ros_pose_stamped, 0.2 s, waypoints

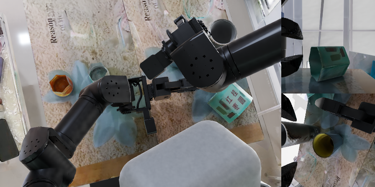R 422 -187 183, 24 -32 -92, 92 37 11, 92. L 316 -201 96, -9 -100 -1, 0 1 -100, 37. Camera 152 44 1103, 17 -4 -98, -24 -97 0
right_pose: {position: {x: 0.4215, y: -0.1868, z: 0.1834}, orientation: {x: 0.558, y: 0.805, z: -0.064, w: 0.192}}
right_gripper: {position: 0.0924}
left_pose: {position: {x: 0.3161, y: -0.2009, z: 0.0962}, orientation: {x: -0.034, y: -0.708, z: 0.704, w: 0.032}}
left_gripper: {position: 0.0368}

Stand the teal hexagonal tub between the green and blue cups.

right_pose: {position: {x: 0.4216, y: -0.1870, z: 0.1835}, orientation: {x: 0.558, y: 0.805, z: -0.064, w: 0.192}}
left_pose: {position: {x: 0.3095, y: -0.2116, z: 0.0974}, orientation: {x: -0.034, y: -0.709, z: 0.704, w: 0.032}}
left_gripper: {position: 0.0364}
